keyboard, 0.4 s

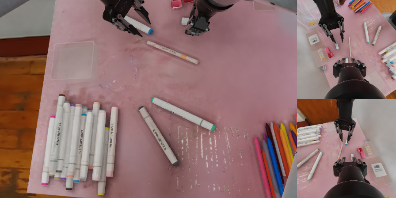R -139 815 413, -44 89 14, 30 0 95, 36. L -247 817 422, 22 97 -13, -55 1 -84, 35. Camera 855, -27 92 28, 96 28 0

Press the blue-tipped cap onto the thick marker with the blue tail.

R> d5 f1 w12 i1 q2 j3 L> a7 w9 i1 e1 j2
